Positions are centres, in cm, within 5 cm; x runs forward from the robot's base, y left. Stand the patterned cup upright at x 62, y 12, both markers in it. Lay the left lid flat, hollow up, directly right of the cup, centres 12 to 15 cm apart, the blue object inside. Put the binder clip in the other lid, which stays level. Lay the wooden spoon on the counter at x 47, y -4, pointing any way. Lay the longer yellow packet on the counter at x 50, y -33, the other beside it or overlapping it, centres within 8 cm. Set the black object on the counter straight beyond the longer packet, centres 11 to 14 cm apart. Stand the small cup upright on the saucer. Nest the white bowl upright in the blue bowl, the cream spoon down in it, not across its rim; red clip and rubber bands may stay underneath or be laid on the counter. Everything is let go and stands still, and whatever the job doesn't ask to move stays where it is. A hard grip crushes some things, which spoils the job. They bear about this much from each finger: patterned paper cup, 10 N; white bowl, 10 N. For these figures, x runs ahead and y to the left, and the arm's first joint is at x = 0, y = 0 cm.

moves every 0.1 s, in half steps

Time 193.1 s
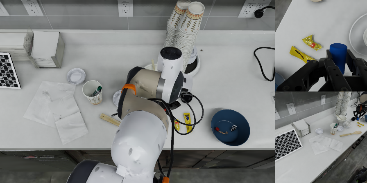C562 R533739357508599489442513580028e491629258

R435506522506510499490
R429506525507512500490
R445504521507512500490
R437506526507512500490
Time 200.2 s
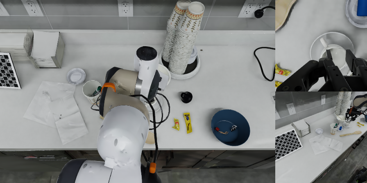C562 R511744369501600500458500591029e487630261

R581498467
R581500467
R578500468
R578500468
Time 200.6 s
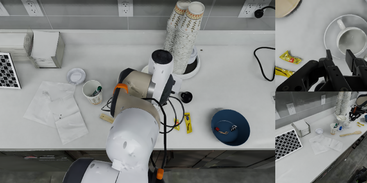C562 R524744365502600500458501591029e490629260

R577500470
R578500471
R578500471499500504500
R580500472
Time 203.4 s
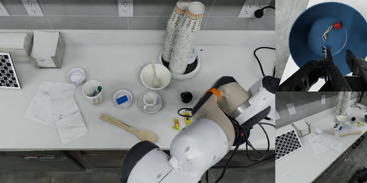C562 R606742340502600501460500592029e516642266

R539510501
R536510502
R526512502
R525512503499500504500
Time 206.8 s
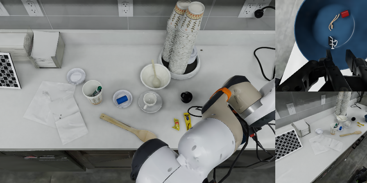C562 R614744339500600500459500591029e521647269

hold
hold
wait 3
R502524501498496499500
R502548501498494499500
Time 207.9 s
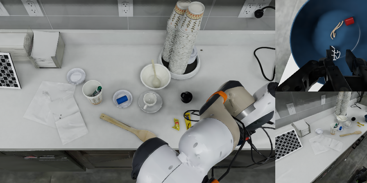C562 R612754338498600498457501590029e522649270

R518556509502496497500
R518550509504496498500
R520538510505496496500
R520536510505496496500
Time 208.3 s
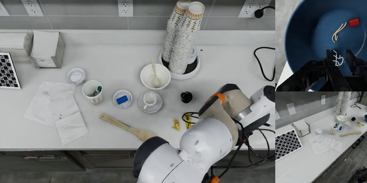C562 R612759338498600498457501590029e523651272

R518532509505496496500
R517532507
R517532507
R518534509
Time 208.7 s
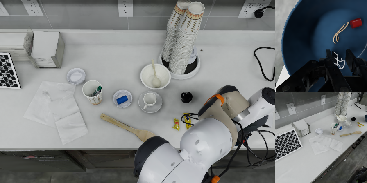C562 R612762338499600498456501590029e523652272

R518530509
R518528509
R518526509
R518520509
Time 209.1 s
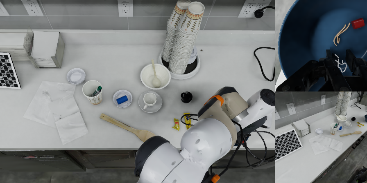C562 R612764338499600498456501590029e524653273

R518518509
R518514509
R518514509
R518514509
R518514509
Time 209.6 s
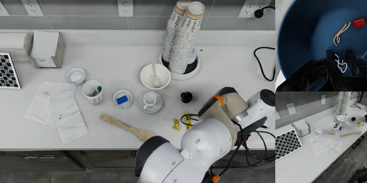C562 R612765338499600499456500590029e524653273

R515512506
R512510507
R508504506
R505500506
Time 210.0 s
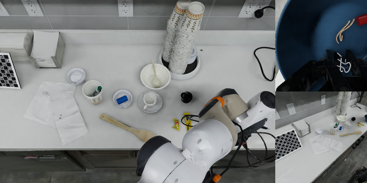C562 R614767338500600500455500589029e525654273

R504496505
R500496503
hold
hold
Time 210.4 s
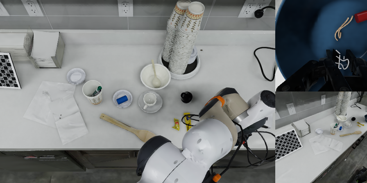C562 R614766339500600500455500589029e525655273

R497500498
R497500498
R497500498
R497500498
R497500498
R497500498
R497500498
R497500498
R497500498
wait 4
R500498497498502499470
R501498498498502499470
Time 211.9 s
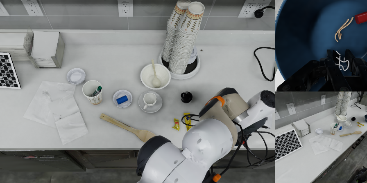C562 R614766339500600500455500589022e525655273

R500498500498502499472
R500498500498502499483
R500498500498500499489
R501498498498500499489
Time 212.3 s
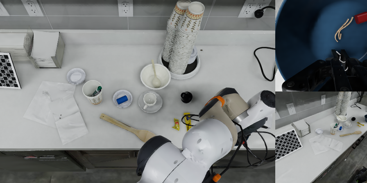C562 R614766339500600500455500590010e525655273

R501498498498500499489
hold
hold
hold
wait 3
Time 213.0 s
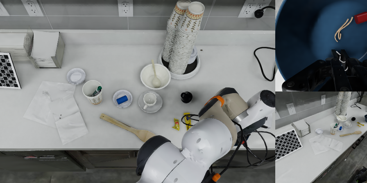C562 R614766339500600500455500590010e525655273

hold
hold
hold
hold
R499470502
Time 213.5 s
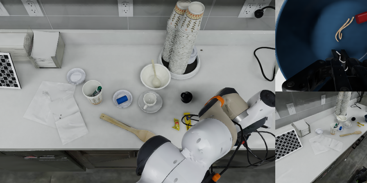C562 R614766339500600499455501589010e524654273

R499442502
R486400505502498501490
R471368509
R437362521503492502490
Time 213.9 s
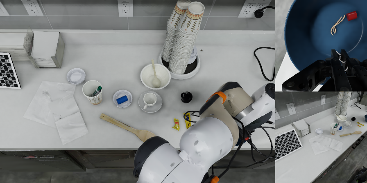C562 R613753340500600499455501589010e522650271

R410372531504490501490
R395412535504488501490
R390450531503488500490
R392478525502488501490
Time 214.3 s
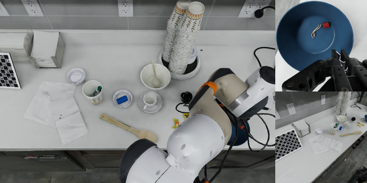C562 R600738347501600501450500586010e514642268

R419494513502492501490
R423500513504492501490
R421500519506492499490
R414500526506490499490
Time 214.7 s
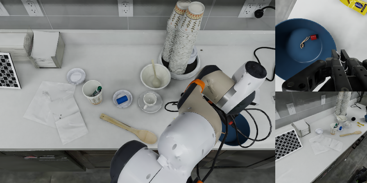C562 R589737350499600500446500584010e510639266

R428500524507492498490
R425500527507492498490
R423502528510492497490
R415502532510492497490
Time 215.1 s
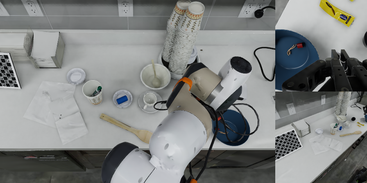C562 R578737355499600500443499582010e506636265

R431502524508494496490
R427500526508492496490
R424500529508492496490
R415500532508492499490
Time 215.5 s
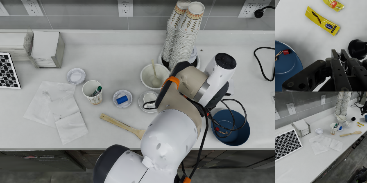C562 R567737359499600501440498580010e502634264

R431500526508494499490
R428500527508492499490
R427500528508492496490
R416500533508490496490
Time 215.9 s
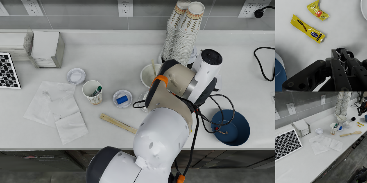C562 R556737363498600502437498577010e499633264

R431500526508492496490
R427500528510492497490
R427500528510492497490
R419500533508492499490
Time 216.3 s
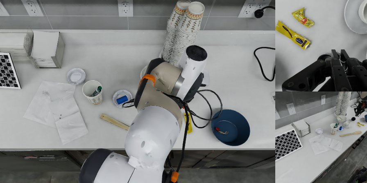C562 R545737368499600503434497575010e496632264

R434500526508494499490
R430500528508494499490
R428500531510492497490
R418500534510492497490
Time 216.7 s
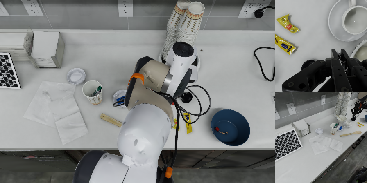C562 R534737372499600504431496572010e494632264

R433500528508492499490
R430500528508492499490
R428500531508492499490
R420500535508492499490
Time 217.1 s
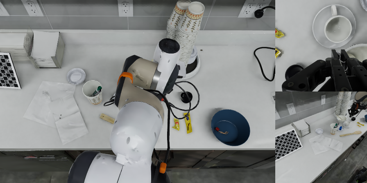C562 R523737376498600505428496569010e491632265

R433502530507494498490
R431502534508494499490
R430502538508492499490
R421502544508492499490
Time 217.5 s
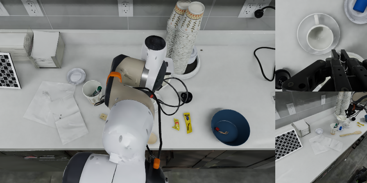C562 R512737380498600505426495567010e489632265

R437502538508492499490
R434504543508492499490
R430506548508492499490
R421508554508492499490
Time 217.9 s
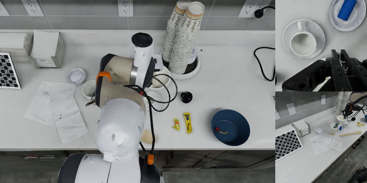C562 R501736383498600506423495564010e486632266

R437508548508494499490
R432508549508492499490
R429508550508492499490
R418508554507490500490
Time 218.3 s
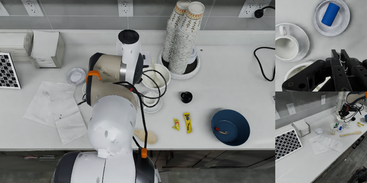C562 R491736387499600507421494561010e484634268

R433508548507494500490
R429508547507494500490
R427508546507492500490
R416508547507492500490
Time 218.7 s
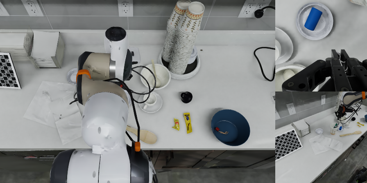C562 R480736391498600509418494558010e481636271

R430506541507494500490
R426508540507492500490
R422508539506492502490
R412506542506492502490
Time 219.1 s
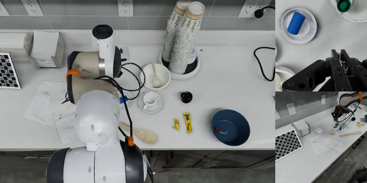C562 R469736395498599510416493554010e478637273

R428506537504494501490
R425510534504492501490
R421512534504492501490
R411512534504490501490
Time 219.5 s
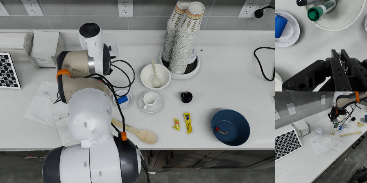C562 R457737398498599512414492551010e475640276

R428512531504492501490
R423516530503492502490
R422520532503492502490
R412524535503492502490
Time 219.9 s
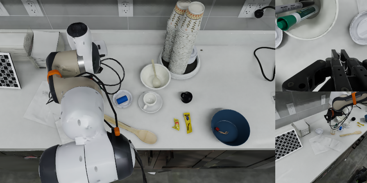C562 R446738401497599513412492547010e472643278

R429522530502494501490
R426530530502494501490
R423534530502492501490
R416540530502490501490
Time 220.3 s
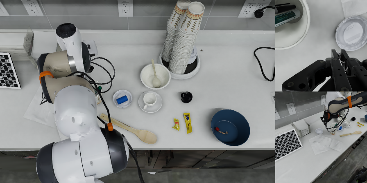C562 R435742403497599513411491544010e468647282

R410548531502490501490
R409556533503490502490
R434546529503492502490
R454554526
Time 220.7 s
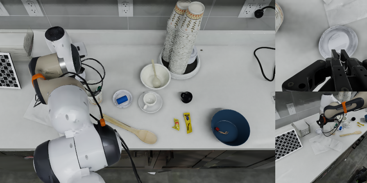C562 R424748405497599513409492540010e463653286

R469558525
R481548523
R483550523
R485546521505500504490
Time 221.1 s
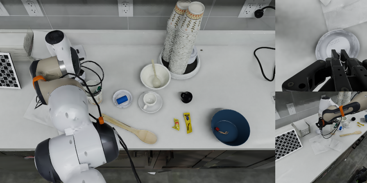C562 R423755406497599512408493539010e462657288

R486544519505500504490
R487538518505500504490
R487532518508500503490
R488528516508500503490
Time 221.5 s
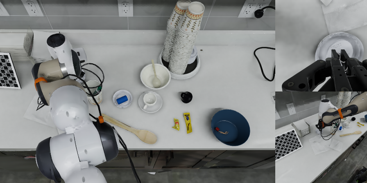C562 R422760406498599512408493540010e461660290

R488526516506500505490
R491520513505500504490
R491520513505500504490
R491518513505500504490
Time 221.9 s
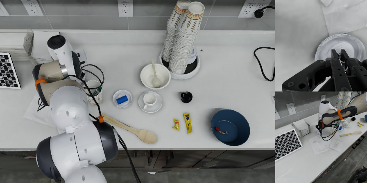C562 R422762406498599512408493540010e461661290

R489520515506500505490
R491520516506500505490
R491518513505500504490
R491514513505500504490
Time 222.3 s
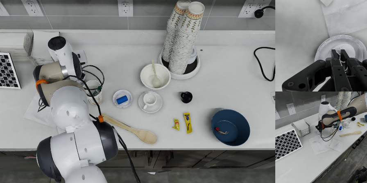C562 R422764406497599512408493540010e461661291

R492510514505500504490
R492508514505500504490
R492508514506500505515
R492508511505500504515
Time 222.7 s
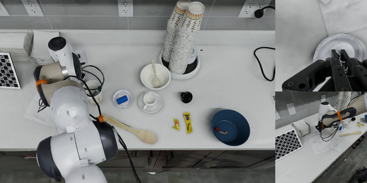C562 R422764407497599514408492539014e461662291

R494506508503500502515
R496504502502500501507
hold
hold
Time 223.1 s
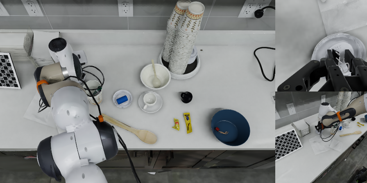C562 R421765408496599515408491539025e461662291

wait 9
R502472494
R503446492
R509412487
R514384481497498498500
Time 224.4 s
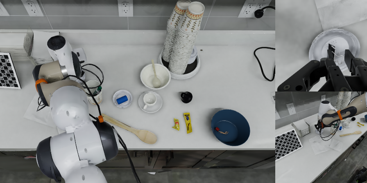C562 R421759409496598517409489539025e461660290

R536394474493492492500
R557412473494488488500
R581446475491480481500
R598472478492474474500
